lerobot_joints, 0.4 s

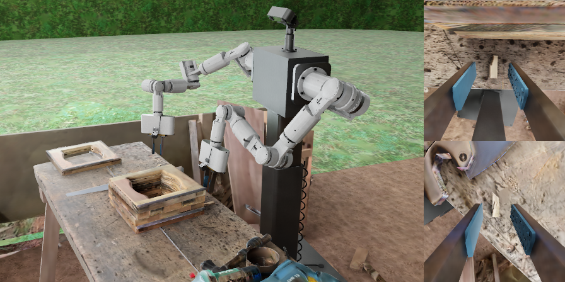R joints -40 48 44 -80 64 91 -33, 472 -398 85, 9 13 -99, 85 -53 0, 34. L joints -117 -113 164 -83 -8 112 -89, 371 52 81, 20 5 -98, 20 -98 -1, 41. Camera 944 1679 913, -32 -88 -34, -94 34 0
{"right_j1.pos": -39.7, "right_j2.pos": 48.3, "right_j3.pos": 44.5, "right_j4.pos": -80.3, "right_j5.pos": 63.8, "right_j6.pos": 91.1, "right_j7.pos": -32.7, "right_grip.pos": 36, "left_j1.pos": -116.8, "left_j2.pos": -113.3, "left_j3.pos": 164.0, "left_j4.pos": -83.0, "left_j5.pos": -8.4, "left_j6.pos": 111.7, "left_j7.pos": -88.8, "left_grip.pos": 44}

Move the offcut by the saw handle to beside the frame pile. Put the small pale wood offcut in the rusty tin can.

{"right_j1.pos": -40.8, "right_j2.pos": 48.4, "right_j3.pos": 44.2, "right_j4.pos": -78.1, "right_j5.pos": 63.5, "right_j6.pos": 89.1, "right_j7.pos": -34.8, "right_grip.pos": 35, "left_j1.pos": -115.1, "left_j2.pos": -114.3, "left_j3.pos": 163.5, "left_j4.pos": -80.4, "left_j5.pos": -6.5, "left_j6.pos": 109.6, "left_j7.pos": -87.7, "left_grip.pos": 43}
